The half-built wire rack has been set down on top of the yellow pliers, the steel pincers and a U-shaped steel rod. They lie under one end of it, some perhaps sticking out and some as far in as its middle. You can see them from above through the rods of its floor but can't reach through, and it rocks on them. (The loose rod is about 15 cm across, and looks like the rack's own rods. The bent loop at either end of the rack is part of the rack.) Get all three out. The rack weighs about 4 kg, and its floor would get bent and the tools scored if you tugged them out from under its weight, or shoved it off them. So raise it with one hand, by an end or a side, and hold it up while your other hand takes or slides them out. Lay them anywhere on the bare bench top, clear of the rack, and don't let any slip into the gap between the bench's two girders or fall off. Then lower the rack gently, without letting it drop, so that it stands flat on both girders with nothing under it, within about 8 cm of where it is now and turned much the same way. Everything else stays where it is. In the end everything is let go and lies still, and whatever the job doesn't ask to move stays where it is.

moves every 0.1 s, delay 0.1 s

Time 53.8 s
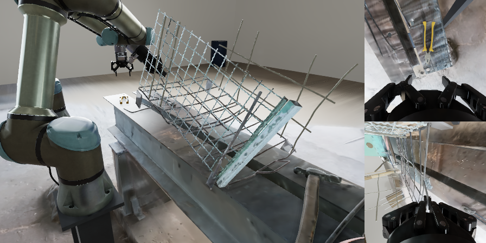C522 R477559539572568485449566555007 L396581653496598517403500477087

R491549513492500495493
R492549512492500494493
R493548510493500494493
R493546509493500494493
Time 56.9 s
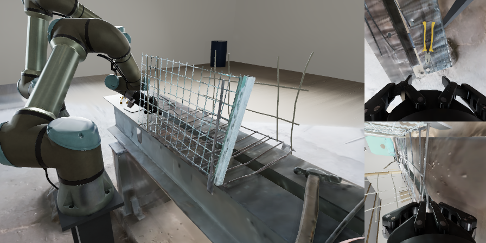C522 R471609547582548470463586536007 L396581653496598517403500477087

R500500500
hold
hold
hold
hold
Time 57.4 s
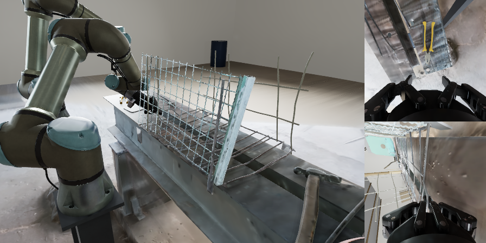C522 R471609547582548470463586535007 L396581653496598517403500477087

R500500500500500500514
R500500500500500500506
R500500500500500500510
hold
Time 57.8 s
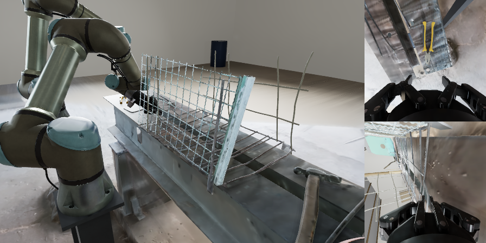C522 R471609548582548470463586536013 L396581653496598517403500477087

R496499500500500500507
R492497501
R484490505500500500514
R478484507500500500510
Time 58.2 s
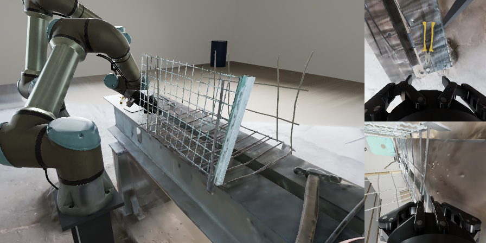C522 R469608548583548470463586535021 L396581653496598517403500477087

R476476508500500500526
R477472507500500500517
R480467507500500500533
R481465506500500500520
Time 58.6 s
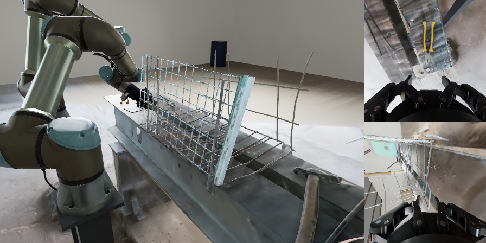C522 R460598551583548470463586535048 L396581653496598517403500477087

R483465506500500500534
R483467505500500500520
R487476504501500500522
R491483503501500501509
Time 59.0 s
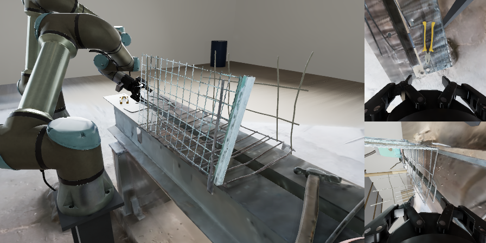C522 R455586553583548471463586535082 L396581653496598517403500477087

R496492501500500501505
R497496501
hold
hold
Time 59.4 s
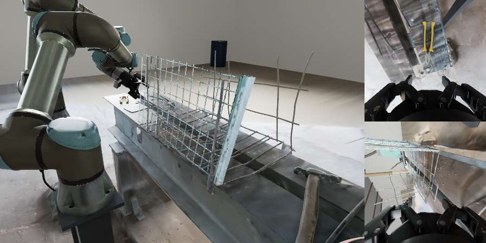C522 R454583554582548471462586536087 L396581653496598517403500477087

R500502499
R500502499
R500502499
hold
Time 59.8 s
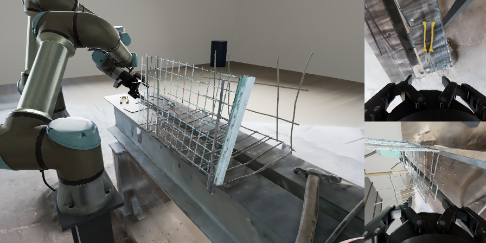C522 R454584554582548471462586536087 L396581653496598517403500477087

hold
hold
hold
hold
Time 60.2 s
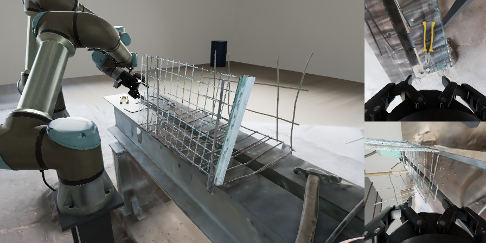C522 R454584554582548471462586535087 L396581653496598517403500477087

hold
hold
hold
hold
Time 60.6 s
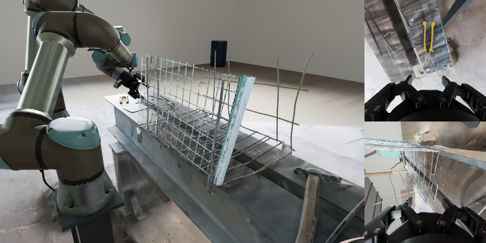C522 R454584554582548471462586535087 L396581653496598517403500477087

done
